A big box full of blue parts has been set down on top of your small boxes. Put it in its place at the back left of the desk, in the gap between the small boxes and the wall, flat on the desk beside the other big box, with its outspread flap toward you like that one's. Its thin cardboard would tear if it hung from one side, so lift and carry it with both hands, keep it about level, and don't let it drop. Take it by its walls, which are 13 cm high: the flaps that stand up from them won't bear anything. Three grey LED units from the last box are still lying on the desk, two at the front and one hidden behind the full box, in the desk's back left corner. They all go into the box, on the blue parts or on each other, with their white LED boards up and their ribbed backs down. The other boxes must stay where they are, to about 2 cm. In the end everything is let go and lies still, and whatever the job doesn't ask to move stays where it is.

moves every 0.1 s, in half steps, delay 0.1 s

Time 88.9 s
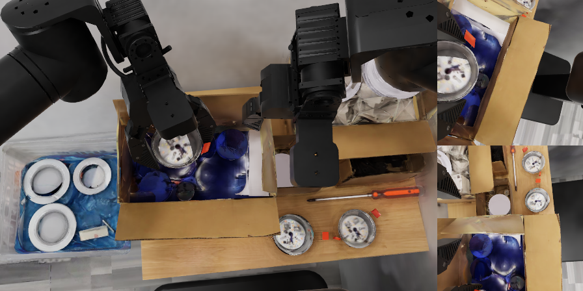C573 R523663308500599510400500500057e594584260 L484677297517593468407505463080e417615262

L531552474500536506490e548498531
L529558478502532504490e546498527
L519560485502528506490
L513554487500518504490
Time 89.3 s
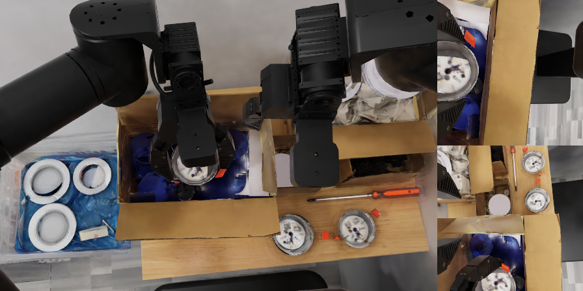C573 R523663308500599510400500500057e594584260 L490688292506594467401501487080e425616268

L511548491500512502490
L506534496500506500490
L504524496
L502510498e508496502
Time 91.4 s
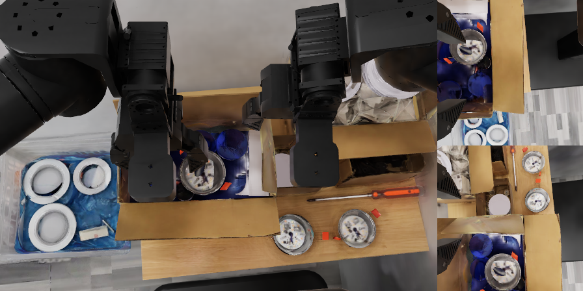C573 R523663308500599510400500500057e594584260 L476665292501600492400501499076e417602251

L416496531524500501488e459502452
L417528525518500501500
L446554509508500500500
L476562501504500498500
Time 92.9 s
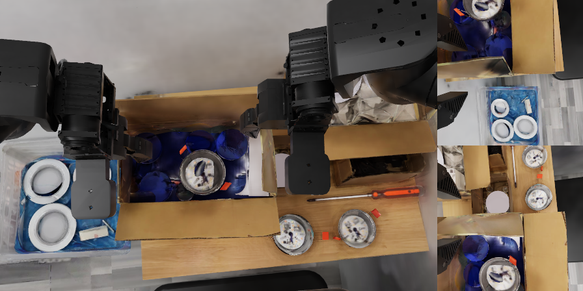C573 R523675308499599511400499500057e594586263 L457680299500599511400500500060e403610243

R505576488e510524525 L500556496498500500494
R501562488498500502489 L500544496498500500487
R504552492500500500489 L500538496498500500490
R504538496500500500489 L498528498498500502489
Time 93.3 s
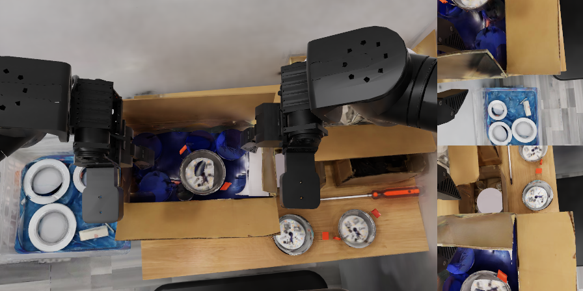C573 R523689306499599511400500500051e594589267 L458690299500599511400500500051e402613244

R502528498500500500494 L498520498498500502493
R502518500500500500460 L500512498500500500460
R502510500500500498460 L500508498500500500460
R500504500500500498467 L498504498500500500467
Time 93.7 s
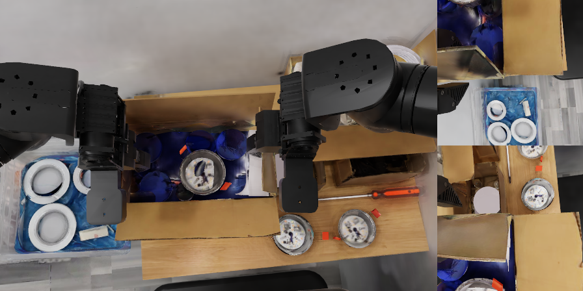C573 R523694306499599511400499499024e594590268 L458694298500599511400500500024e402614245

R500502500500500500486 L498504500500500500486
R496502500e506506504 L506502498
R496502500 L506502498
R496502500 L504502498
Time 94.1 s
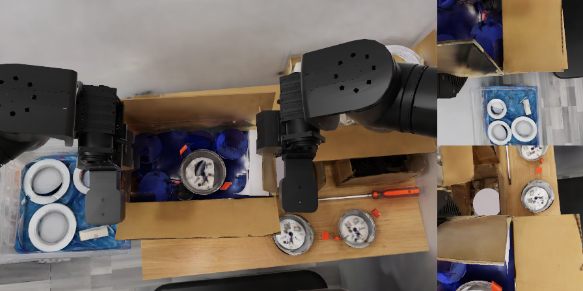C573 R524694306500599510400501499003e594591268 L457694299499599511400499499003e402615245

R496500500 L504502498
R496500500 L506502498
R496502500 L506502498
R496502500 L504502498
R496500500 L504502498
R496488508 L506490504
R497476516 L507478512
R499474548502498502498 L508474540500498498498
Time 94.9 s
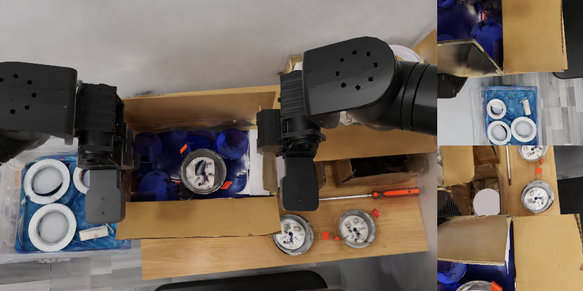C573 R524693306501600510400501499003e594592269 L457693299499599510400499499003e403614246

R499476576502496502498 L510476564500496500498
R502484592502496502498 L513484577500494500498
R502490596502496502498e485552547 L513492583
R502492596500496502498e479558549 L513494583500496498498
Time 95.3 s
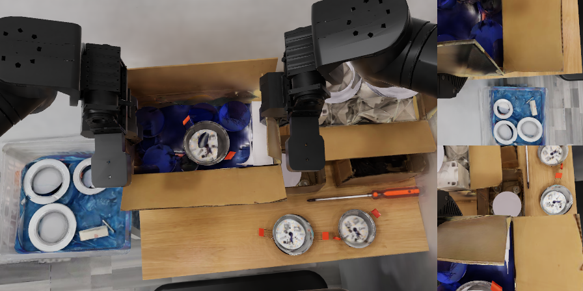C573 R526689321500599510400501496003e592597274 L458689312499599510400499496003e410612254

R500492594500496502498 L511492583500496498498
R499492584 L509492576
R498494574 L510494568502496500498
R497500558500498502498e472552532 L509498552
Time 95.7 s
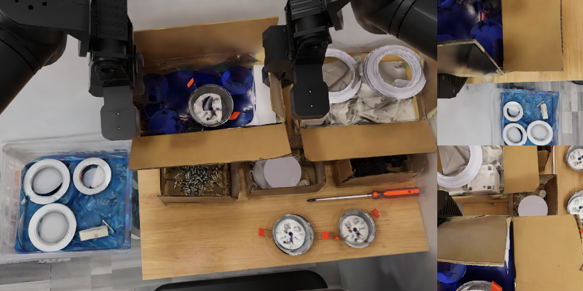C573 R527688339500599510400501494003e586607283 L460688328499599510400500494003e421615264

R497504544e477548525 L506502540
R493504522 L503500520
R494500506 L504498506
R494496502 L504496502
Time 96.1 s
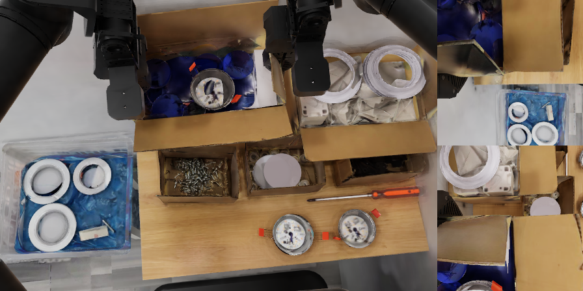C573 R528689346499600510400500493003e582614287 L461689334498599511400499493003e427617269

R496496502 L506496502
R496496500 L506496500
R496496500 L506496500
R496496500 L506496500
R496496500 L506496500
R496496502 L506496500
R496494502 L506496500
R496516504 L506518504
R494538508 L505540510
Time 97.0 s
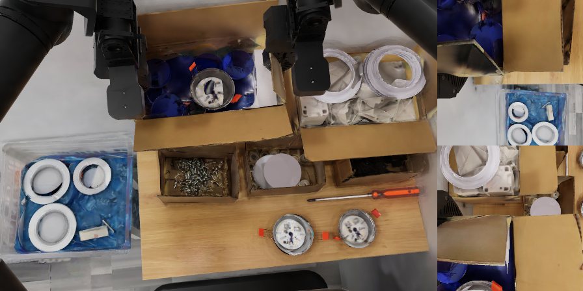C573 R528689347500599510400500493003e582615287 L461689335498599511400499493003e427618270

R494568504 L504568506
R494584502 L504584502
R496588496e513544513 L504588496
R496584496e515548513 L506586496
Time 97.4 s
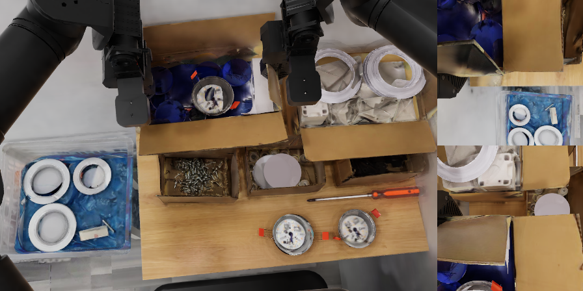C573 R528703348500599511400501493003e582620289 L461703336498599511400499493003e426623271

R494570496 L504572496
R494560496 L504560496
R494542498 L504544498
R494530498 L504532498
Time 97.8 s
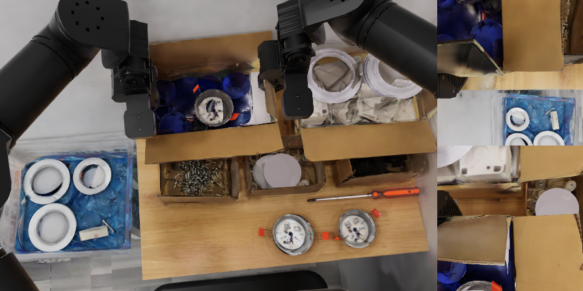C573 R528717348500599510400501493003e583627291 L461717336498599511400499493003e425629273

R494516500 L502518500
R494508500 L502510500
R494502500e506510502 L502504500
R492500500e506508502
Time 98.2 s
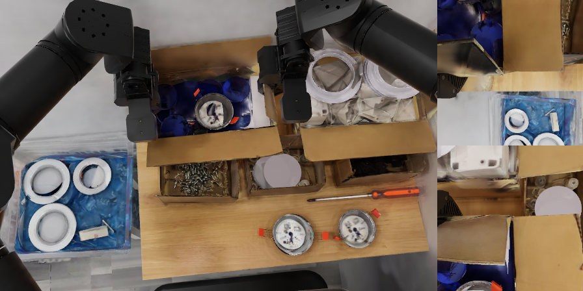C573 R528721348500599510400500493003e583629291 L461721336499599511400499493003e425630273

R492500500
R494500500
R494500500
R494500500
R494500500
R494500500
R494500500
R494500500
R494498500500502502524 L502500500500500500540
R494496500500502502524 L502500500500500500540
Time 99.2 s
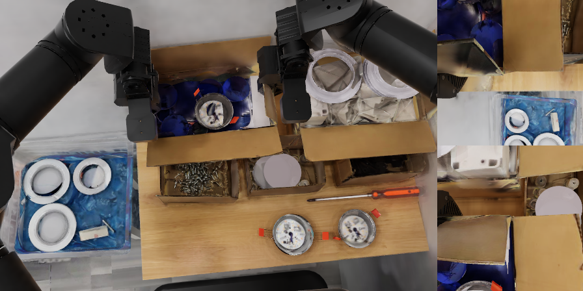C573 R528721348500599510400500493005e583630291 L461721336499599511400500493006e425630273

R494478498500500500519 L500476500498500500540
R496460500502500500507 L496452498498500500527
R494436500502500500523 L498424500500496500515
R494420500500500500521 L506408494500492498507
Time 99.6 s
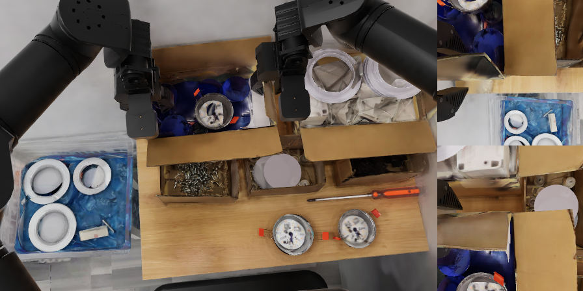C573 R527716347500599510400500494028e584628291 L463714335500600509400501493050e425628273

R494404502502500502525 L521402483498486494500
R494396502502500502515e508472492 L536406472493478490500
R498392500502498502509e508476492 L550430461489474487500
R500394498 L557452454489470485500
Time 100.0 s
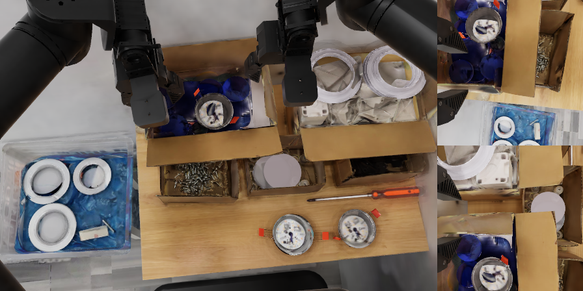C573 R526697346500600510400501493054e584622289 L471694330507600506402508480054e424619269

R508394498 L561478450487470485500
R512394497 L565488450487470485500
R518398497 L567502448487470485500
R520400495 L567508448487472483500
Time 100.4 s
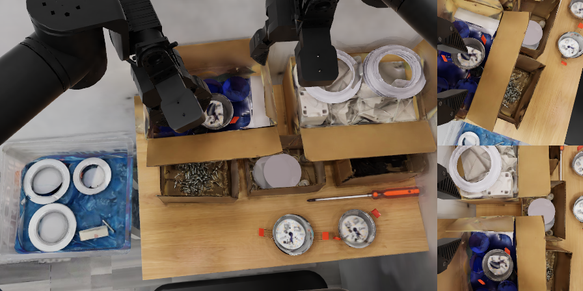C573 R528676345499600510400500493056e584615287 L486689320520598500411518457054e421614264

R522412497 L569516446485472483500
R524422497 L571518446485472483500
R522438497e497466482 L575522445485472483508
R520446497e497466482 L575526447485472483508
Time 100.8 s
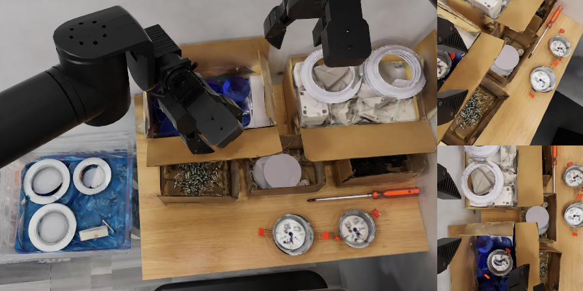C573 R532659343498600510400499492056e585610285 L503691310535594496426524437055e420612262

R516470501 L577530447485472483515
R506490502 L579532445483472483512
L577538445483474485517
Re489482491 L577540449485472485513
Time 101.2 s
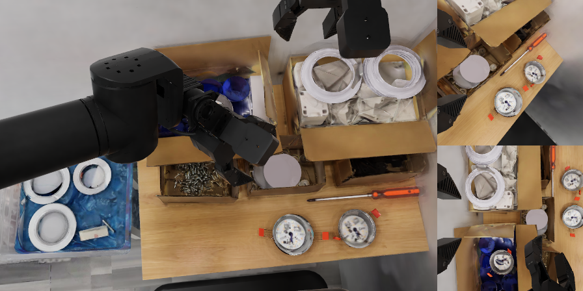C573 R534653343498599511400499493056e584606283 L521696300549587495446526420070e421612263

Re487480489 L575542449485470485517
R506500504 L571542450485472485512
L569544452485472487516
L567544454485470489511
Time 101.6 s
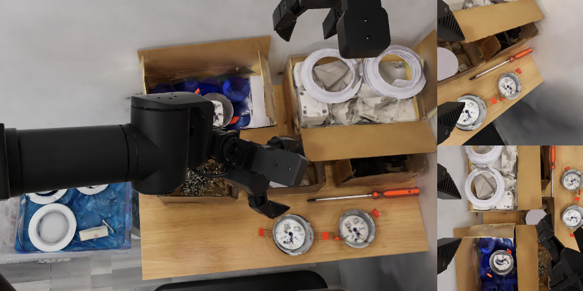C573 R534653343498599510400499493056e582604282 L537704291561580500470523407089e425617268

L563544456485470489507e526552534
Re490486493 L562544458485468489500e526562536
Re487484491 L564546458483468489500
R506498504 L563548456483470489500
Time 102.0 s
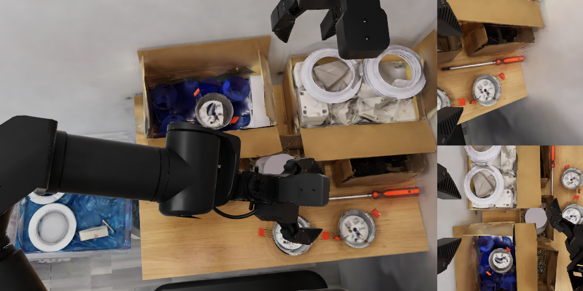C573 R534654343498599510400499492056e581603281 L551712283567574508496515401098e431627275

R504498502 L562552460485468489500
L562556460485468491500
L556558465486472493500
L553558475488476493500
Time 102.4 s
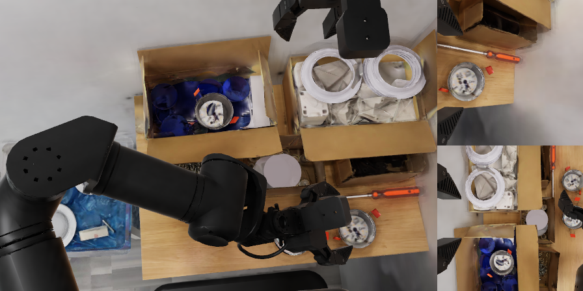C573 R534653343499599511400499493056e581602281 L565722276569570518520505402098e441641281

L537554486492484496500e530586504
L524552493494492498500e518576497
L514528499
Re494492496 L504512500
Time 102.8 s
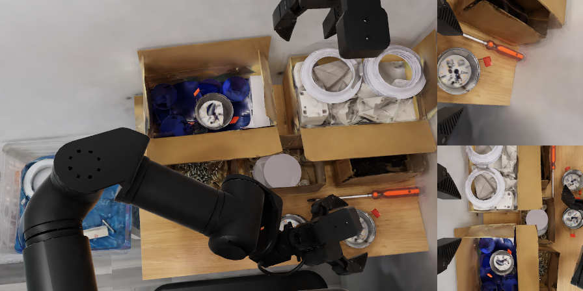C573 R534653343499599511400499493056e580602281 L572732274569569522530500405098e448656282

Re494492496 L500502502
R504500502 L498502504
R500500502 L498502502
L498504502
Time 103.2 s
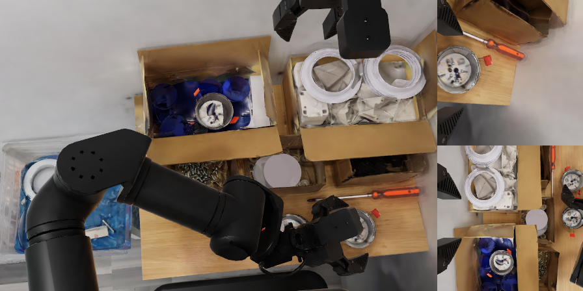C573 R534653343498599511400499493056e580602280 L572732274569569522530500405098e448657282

L498504502
L498504502
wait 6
L514524505
L527550508502500496500
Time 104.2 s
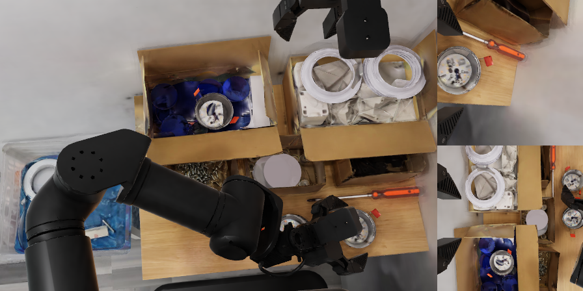C573 R534654343499599511400499493056e580602280 L573733274569569522531500405098e448658282

L526556506e517562489
L518550503e513558487
L518528503
L512518501
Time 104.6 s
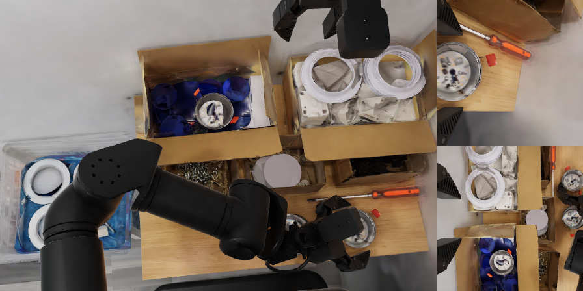C573 R534653343499599511400499493056e580602280 L577743276570568522531500405098e452667280

L506510502500500500460
L504506500500500500460e493526490
L502500500500500500460e494524492
L502500498498500500460
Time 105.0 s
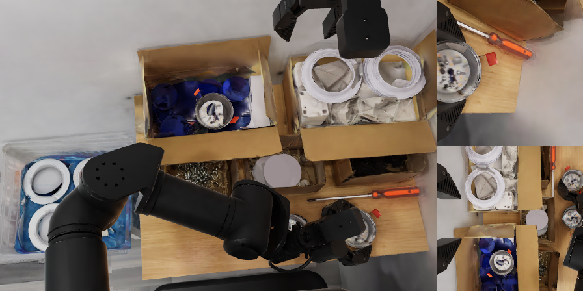C573 R534653343499599511400499493056e580602280 L578745276570568523530500405081e452671279

L500478500500500500460
L498458500500500500460
L490426507502498498490
L483410509502496498490e466472504
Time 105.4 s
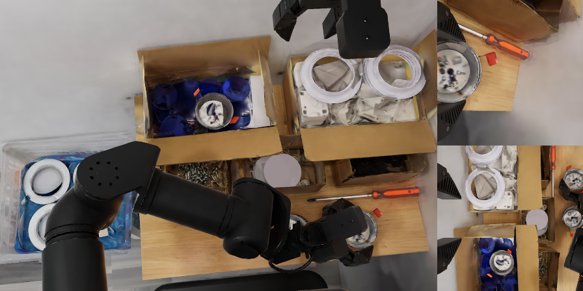C573 R534653343499599511400499493056e580602280 L577740276570568522531499405081e450669279

L471400516502494496490e452468501
L463396518502494494490
L449402525502492496490
L442408528502490496490
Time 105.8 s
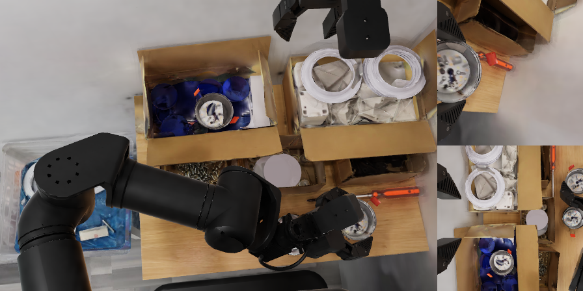C573 R534653343499599511400499493056e580602280 L570721279570567526536498407081e440661279

L432418536502490498490
L424428539502490498490
L419440545502488498490
L415452545502488500490
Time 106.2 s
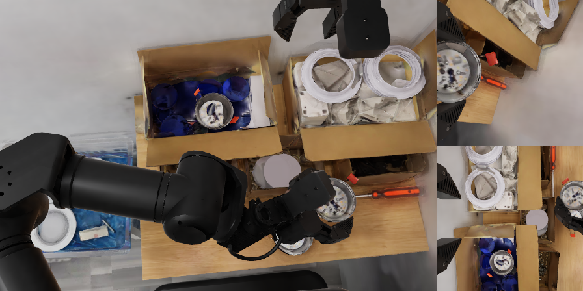C573 R534653343499599511400499493056e580602280 L555706287568566531544497410081e425652275

L413462551502488500490
L411470553500488500490
L409480558500486500490
L411484559500486500490
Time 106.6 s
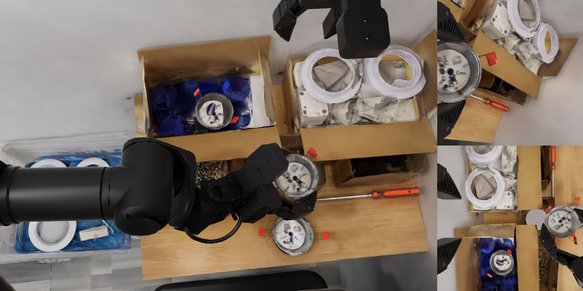C573 R534653343499599511400499493056e580602280 L536700298565566537552497414081e409647264

L414492563500486502490
L414496571500484502490
L418502577500484502490
L423506581500484502490
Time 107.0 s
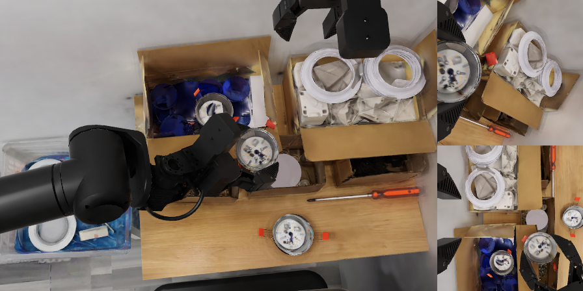C573 R534653343499599511400499493056e580602280 L518699311561567543560497420081e400646255

L441512590500484502490
L458516599500484502490
L492526599500486502490
L516532599502486502490
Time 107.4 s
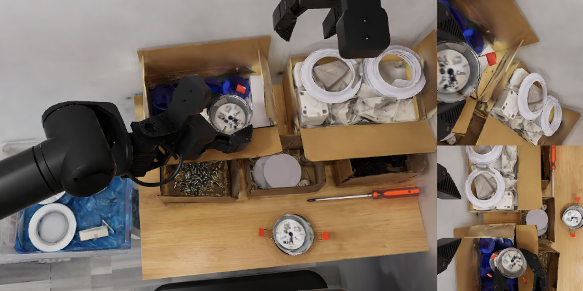C573 R534653343499599511400499493056e580602280 L508702330554568549569498427081e400646255

L535542582502490502490
L542550568502492502490
L539556544
L530556528
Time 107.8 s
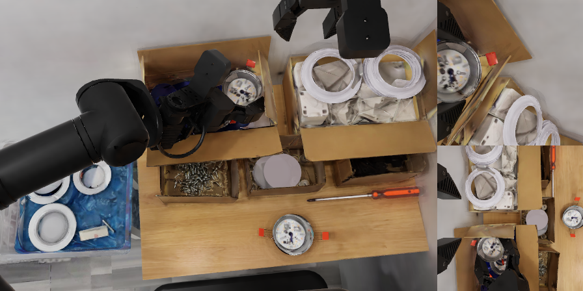C573 R534653343499599511400499493056e580602280 L515711346550568554573500432081e410650265

L517548515
L512540507
L506528504
L504520500
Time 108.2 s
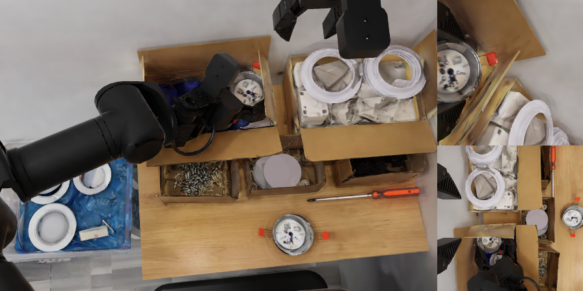C573 R534653343499599511400499493056e580602280 L518720349550568554574500432081e415654269

L502508500
hold
L504498500
L504498500
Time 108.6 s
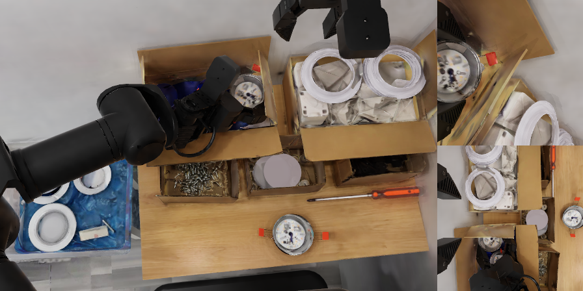C573 R534653343499599511400499493056e580602280 L518722349550568554574500432081e415656269

hold
hold
hold
L500496500500498500514
L500494500500498500511
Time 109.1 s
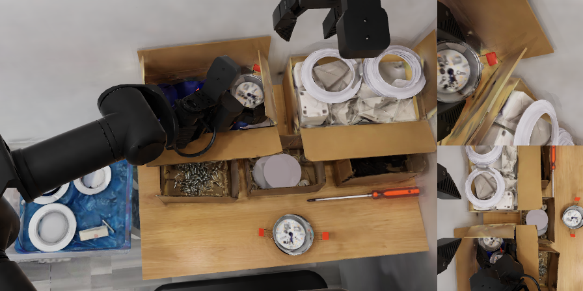C573 R534653343499599511400499493056e580602280 L518722349550568554574500433082e415655269

L498468494500500500508
L491444490
L470426476500506504500
L451426455496512506500
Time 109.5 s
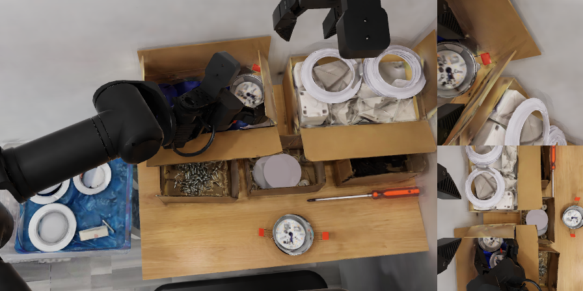C573 R534653343499599511400499493056e580602280 L517715347549569553574500432091e413652267

L438442438494514508500
L435458426495516510500
L445478411493518512500
L452484405493520512500
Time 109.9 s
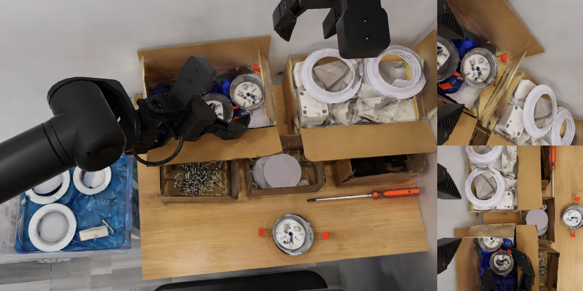C573 R534653343499599511400499493056e580602280 L504705333550574545566501425091e403643259

L490488398493522512500
L518488401493522512500
L552492407495522512505
L571494422497518510505
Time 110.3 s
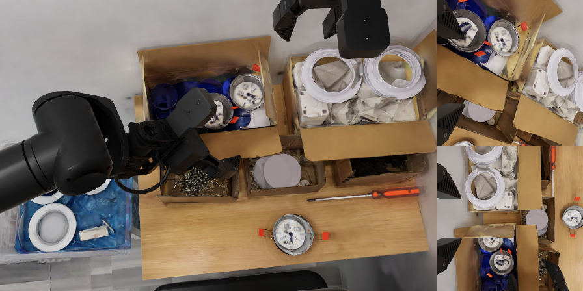C573 R534653343499599511400499493056e580602280 L504703312549581532554501416091e400639255

L584502425497520510507
L582510433497518510505
L580520429495518510506
L574530429495518510500
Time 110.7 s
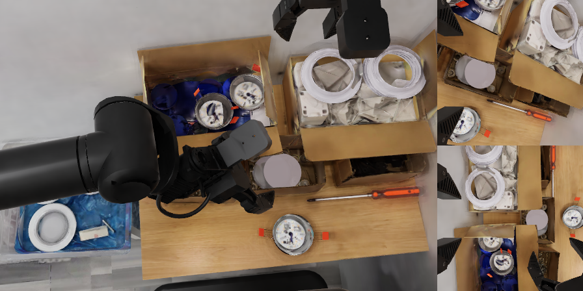C573 R534653343499599511400499493056e580602280 L521704297547585524542502409098e411634265

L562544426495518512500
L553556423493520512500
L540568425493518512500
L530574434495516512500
